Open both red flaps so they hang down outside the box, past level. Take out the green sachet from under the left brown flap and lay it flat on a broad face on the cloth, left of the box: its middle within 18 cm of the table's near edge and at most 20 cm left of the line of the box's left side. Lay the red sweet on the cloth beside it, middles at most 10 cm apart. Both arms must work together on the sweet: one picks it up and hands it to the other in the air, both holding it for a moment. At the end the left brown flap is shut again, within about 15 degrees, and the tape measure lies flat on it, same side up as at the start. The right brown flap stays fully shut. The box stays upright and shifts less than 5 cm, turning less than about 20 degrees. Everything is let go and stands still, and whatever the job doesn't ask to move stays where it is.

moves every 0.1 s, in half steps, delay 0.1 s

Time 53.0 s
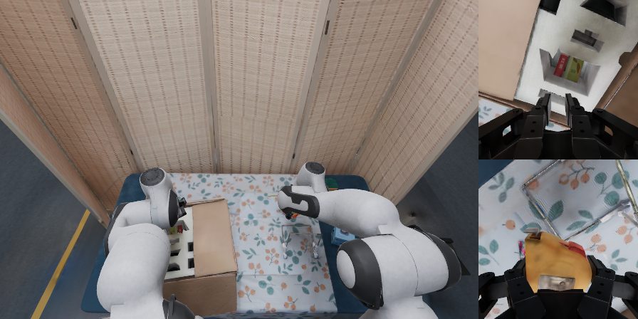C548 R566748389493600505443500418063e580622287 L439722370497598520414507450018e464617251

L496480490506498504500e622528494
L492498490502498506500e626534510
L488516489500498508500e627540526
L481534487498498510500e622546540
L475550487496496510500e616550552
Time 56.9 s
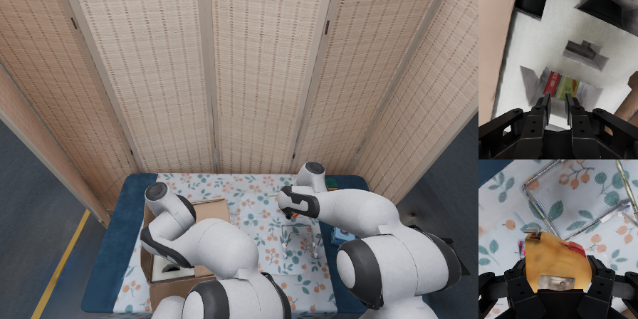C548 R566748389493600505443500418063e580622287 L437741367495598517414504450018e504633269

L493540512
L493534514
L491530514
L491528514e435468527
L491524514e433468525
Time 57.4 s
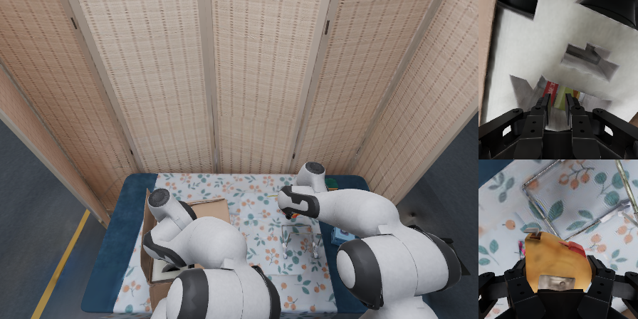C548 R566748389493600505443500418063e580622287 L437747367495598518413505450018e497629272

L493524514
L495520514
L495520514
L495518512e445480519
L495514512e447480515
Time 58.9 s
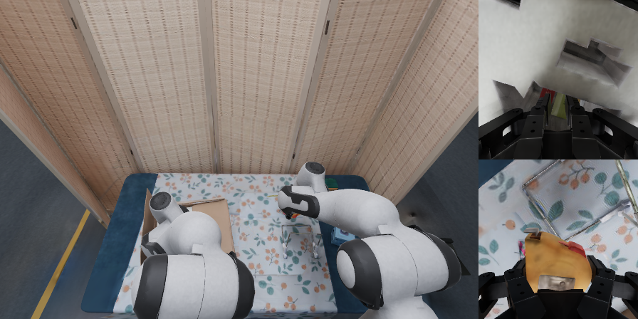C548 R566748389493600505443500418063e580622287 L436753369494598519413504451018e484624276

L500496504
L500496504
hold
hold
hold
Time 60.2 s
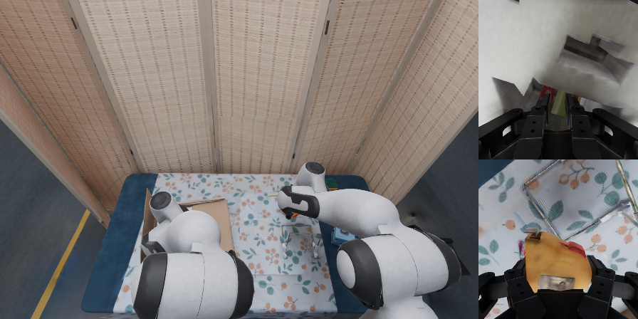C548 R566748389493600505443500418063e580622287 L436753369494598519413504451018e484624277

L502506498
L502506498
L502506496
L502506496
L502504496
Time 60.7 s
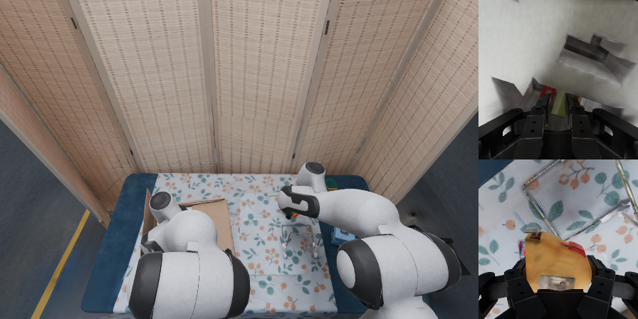C548 R566748389493600505443500418063e580622287 L436753369494598519413504451018e482623277

L502504496
L502504496
L502504496
L502504496
L498504496498500506500
L494504494497500512500
L490504494497500516500
L486502493497500520500
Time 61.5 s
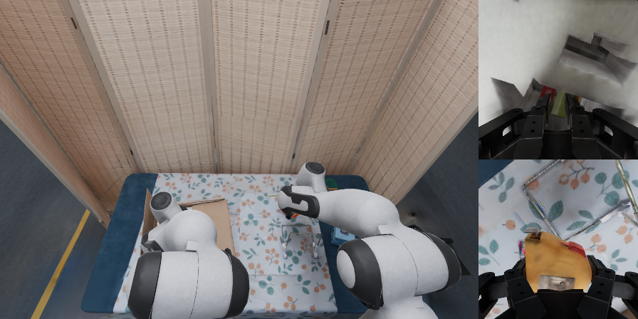C548 R566748389493600505443500418063e580622287 L436754369493598519413503451018e482623278

L486500493497500518500
L486500493497500514500
L486500491498498510500
L486500491498498508500
L486500491498498506500
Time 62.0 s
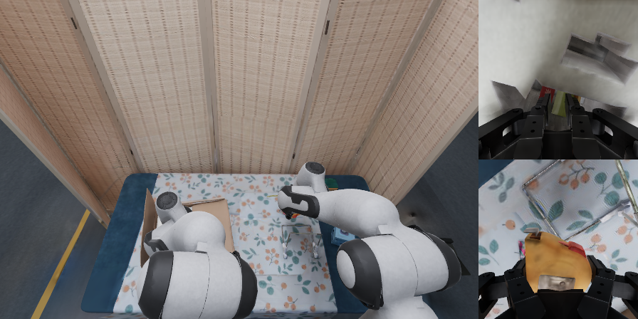C548 R566748389493600505443500418063e580622287 L436754370488598518412499452018e486625278

L486500491498498506500
L486500491498498506500
L486500491498498506500
L486500491498498506500
L486500491498498506500
L486500491498498506500
L486500491498498506500
L486498491498498506500
L486496491498500506500
L486496491498500506500
L486496491498500506500
L486496491498498506500
L486496491498498506500
L486496491498498506500
L486496491498498506500
L488496491498500506500
L488496491498500506500
L488496491498500506500
L488498491498498506500
L488496491498498506500
L488496491498498506500
L488496493498500508500
L488494493498500510500
L488494493498500510500
L488494493498498510500
L488494493498498508500
L488496493498498508500
L488496493498498508500
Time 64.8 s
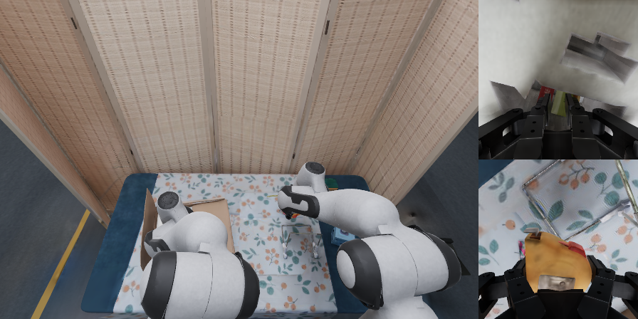C548 R566748389493600505443500418063e580622287 L435754370487597518412497452018e487625278

L488496493498498506500
L488496493498498506500
L488496493498498506500
L488496493498498506500
L488496493498498506500
L488496493498498506500
L490496494498500506500
L494498494
L498500494
L502500494
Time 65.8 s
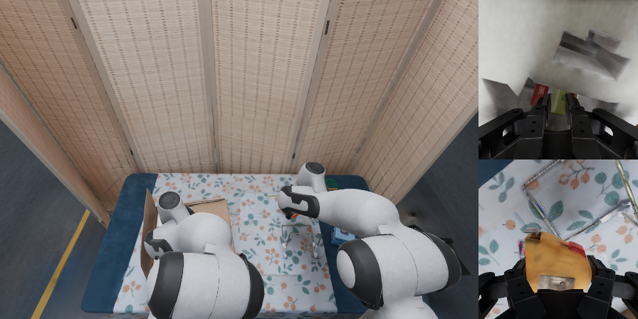C548 R566748389493600505443500418063e580622287 L434753369483597518413494451018e490626277

L506500496
L506500498
L506500498
hold
hold
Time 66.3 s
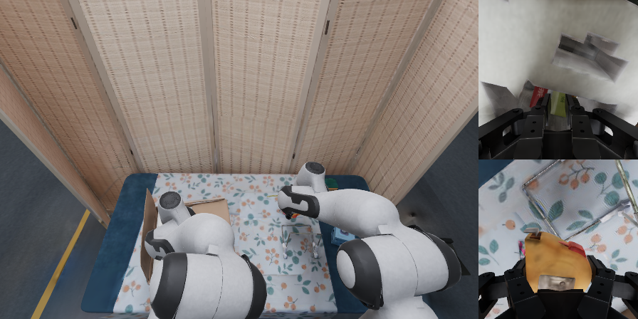C548 R566748389493600505443500418063e580622287 L434753369483597517413493452018e491627277

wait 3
L504502502500500496500
L506502502
L506504502
L504506502
L504506502
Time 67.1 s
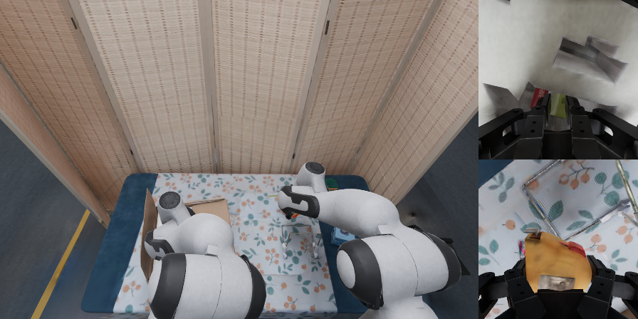C548 R566748389493600505443500418063e580622287 L434753368484597517413494452018e490626277

L502504504
L502504504
L500504504
L500504504
L500504504
L498502504
L498500506
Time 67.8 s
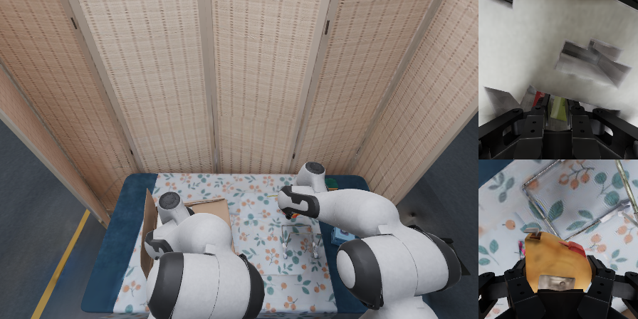C548 R566748389493600505443500418063e580622287 L435754368485597516413495452018e489626277

L498498506
L500498506
L500498506
L500498506
L502498504
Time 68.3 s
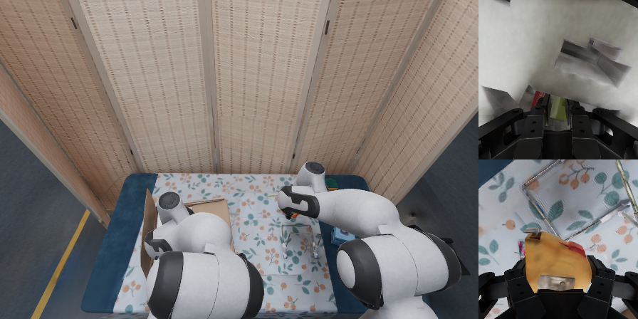C548 R566748389493600505443500418063e580622287 L434754368485597517413495451018e489626278

L502498504
L502498504
L502498504
L502498502
L502498502
L502498502
L502498502
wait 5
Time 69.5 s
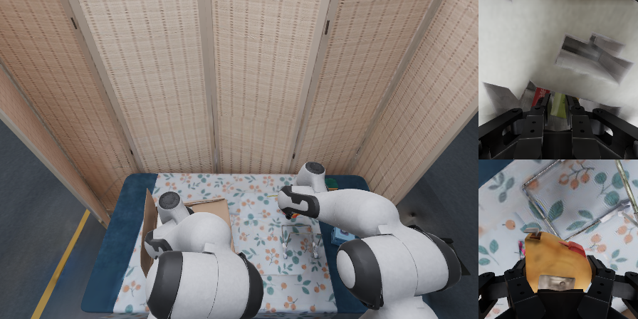C548 R566748389493600505443500418063e580622287 L434754369485597517413495451018e489626278

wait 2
L498500496
L494500496498504504500
L492498496496504508500
L488496495493502514500
L486494493493502518500
L482492493491502520500
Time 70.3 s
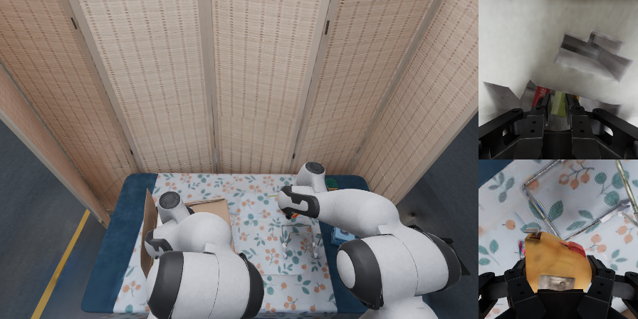C548 R566748389493600505443500418063e580622287 L434754369484597518412494453018e490626278

L480492491491500522500
L477494489489500521500
L477494487489498519500
L477496487489498519500
L475496487489496519500
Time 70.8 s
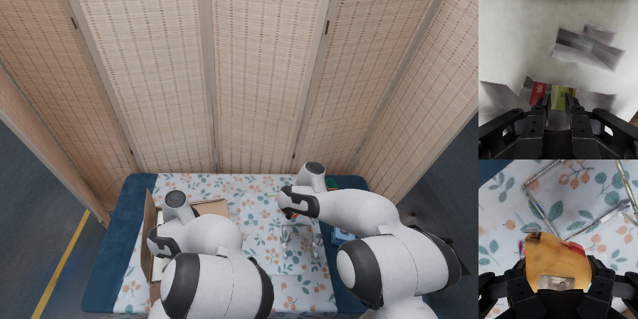C548 R566748389493600505443500418063e580622287 L433752370477596517411486456018e495629277

L475496485487496521500
L479498485489494517500
L481498487491494514500
L483500487491492512500
L485500487494492510500
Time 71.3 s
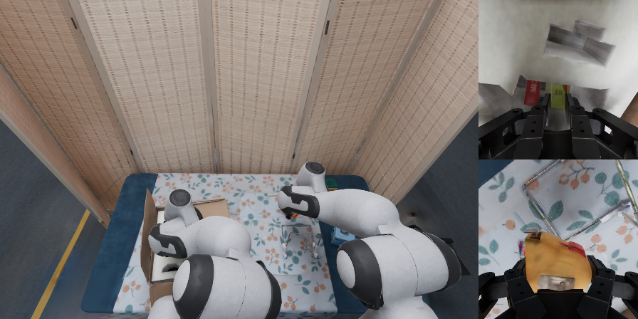C548 R566748389493600505443500418063e580622287 L432752370471595515411480458018e500632277

L485500487494492508500
L486500491496494506500
L490500494496496504500
L494500498
hold
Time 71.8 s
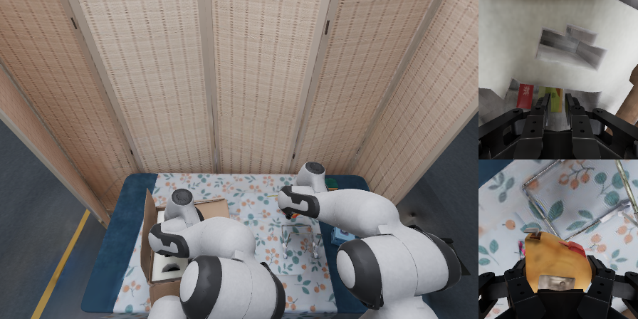C548 R566748389493600505443500418063e580622287 L430752368468594511413476457018e502633277

hold
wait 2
L506500502504500492500
L512502503509502484500
L518502503511502479500
L520502503511502479500
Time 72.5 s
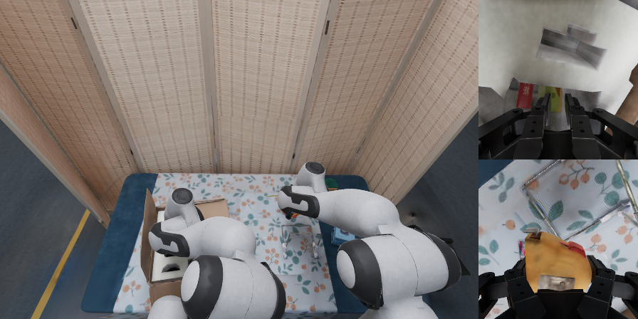C548 R566748389493600505443500418063e580622287 L430752368469594511413476456018e502633277

L524504503513504475500
L530508501515506471500
L532510500515506471500
L528510495511506477500
L524510495509506482500
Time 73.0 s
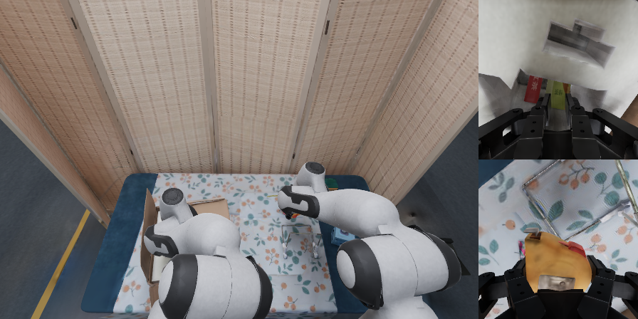C548 R566748389493600505443500418063e580622287 L432751369479597515412488454018e494628277

L520508495507506488500e456478490
L516506495506506492500
L514506495506506494500
L510506492506506496500
L508506492504504496500
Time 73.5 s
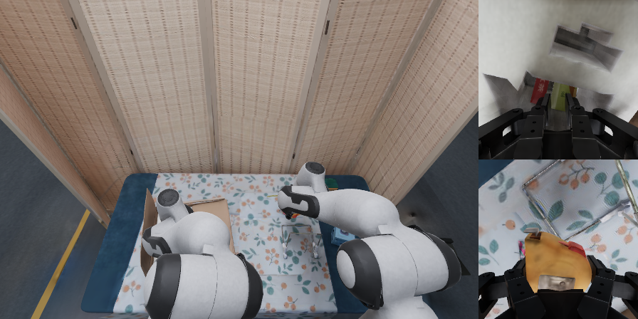C548 R566748389493600505443500418063e580622287 L434752370484597517411494454018e488625277

L506506494
L504502498
hold
L500498504
L498498502
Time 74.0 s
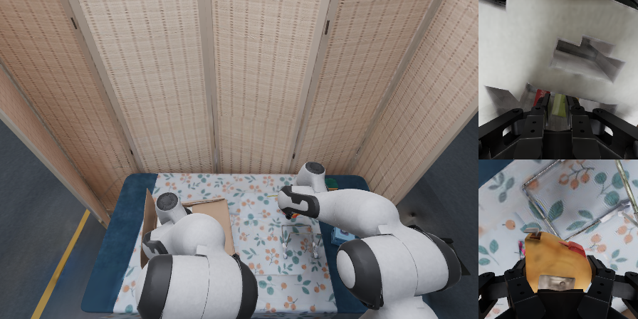C548 R566748389493600505443500418063e580622287 L435753368486597519410496456018e486624276

hold
hold
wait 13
L502504502498496500500
L502506502498492498500
L504510500496488498500
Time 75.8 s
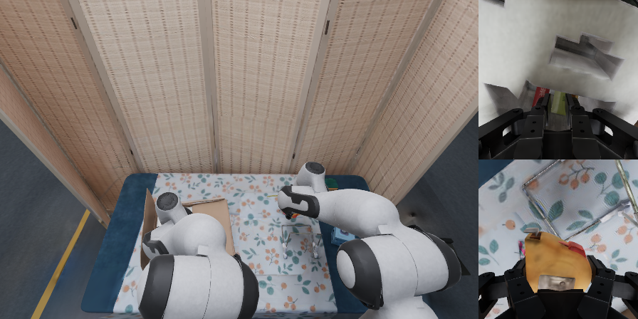C548 R566748389493600505443500418063e580622287 L434753369486597519410496456018e487624276

L504510500494484498500
L504510498494486498500
L504506500496490498500
L500504498496492502500
L498502496496494504500
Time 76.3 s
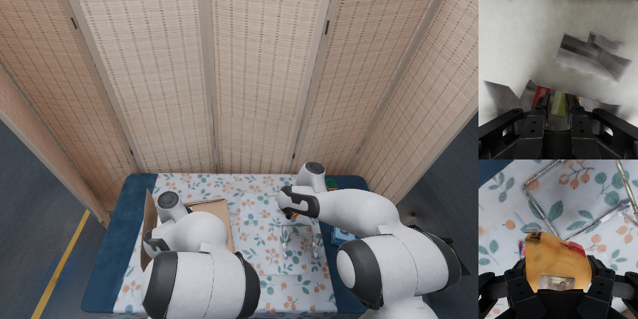C548 R566748389493600505443500418063e580622287 L434754369486597517412496452018e488625278

L496502496498494508500
L494502496498494508500
L494504496498494510500
L492504496498494510500
L492504496498496508500
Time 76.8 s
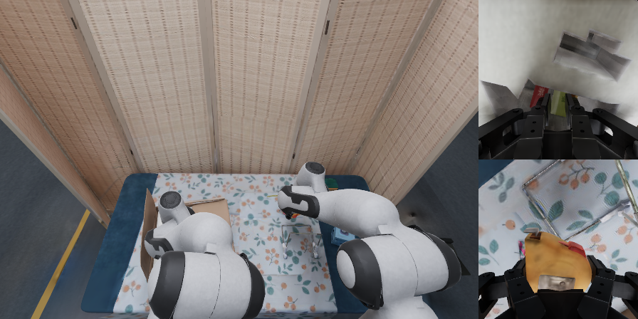C548 R566748389493600505443500418063e580622287 L434754369482597517413493452018e490626278

L492502496498496506500
L494502496498496504500
L494502496498494504500
L496502496498494502500
L496502496
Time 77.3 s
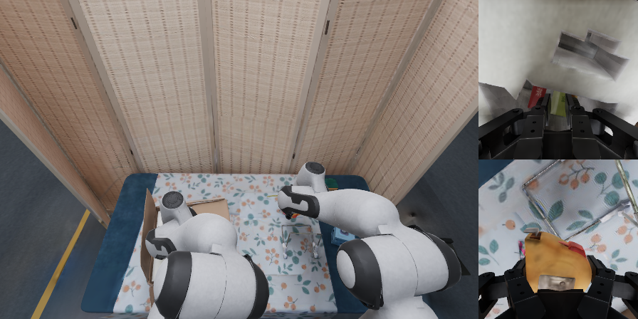C548 R566748389493600505443500418063e580622287 L433754369480597516413490452018e492627278

L498502496
L498502498
L498502498
hold
hold
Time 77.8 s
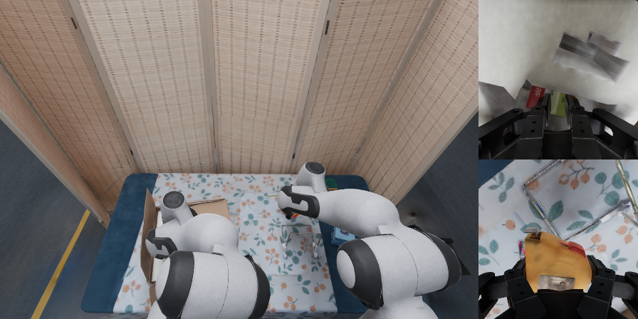C548 R566748389493600505443500418063e580622287 L433754369479596516414490449018e493628278

hold
hold
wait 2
L498500500500502506500
L494498500498504510500
L492498498497506514500
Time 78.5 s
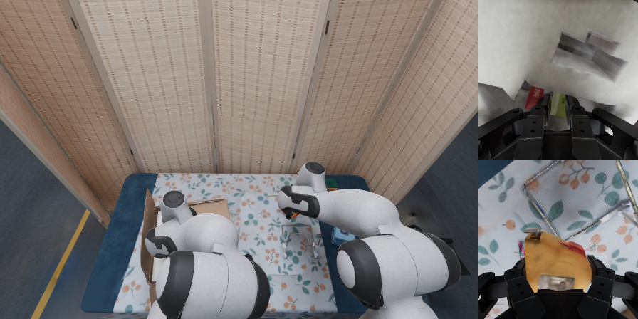C548 R566748389493600505443500418063e580622287 L433754369478597515414488450018e493628278

L488496499497506518500
L490496500499504514500
L490496500500502510500
L492496500502502506500
L494496500
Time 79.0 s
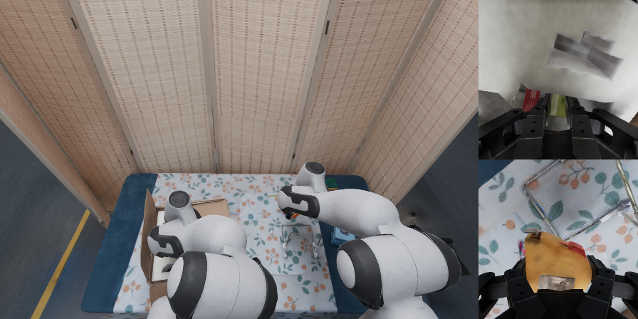C548 R566748389493600505443500418063e580622287 L432754368473595514414482453018e497630278

L496498500
L496498500
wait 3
L496498500500502506500
L494498500497504512500
L492498500495504514500
L490498498497502514500
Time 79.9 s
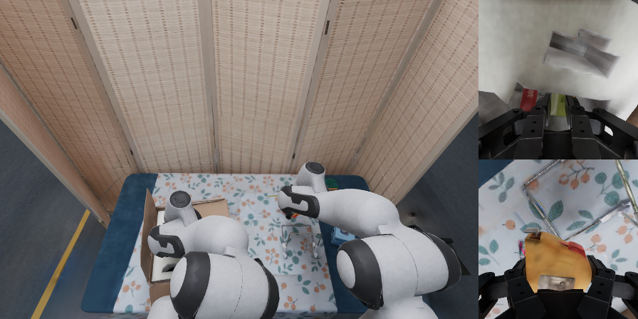C548 R566748389493600505443500418063e580622287 L431754368470595514414480454018e498631278

L492498500498500510500
L492498500498498506500
L494500500
L494500500
L494500500
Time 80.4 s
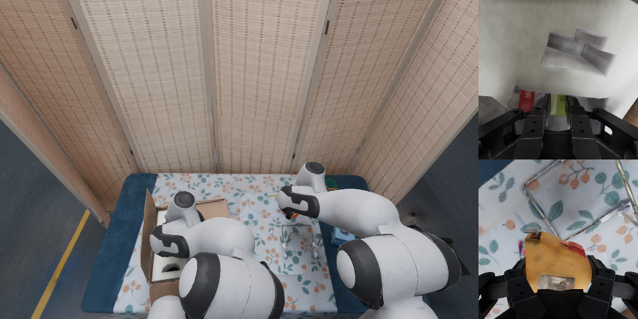C548 R566748389493600505443500418063e580622287 L431754368467593513414475456018e501633278

L496500500
L496500500
hold
hold
hold
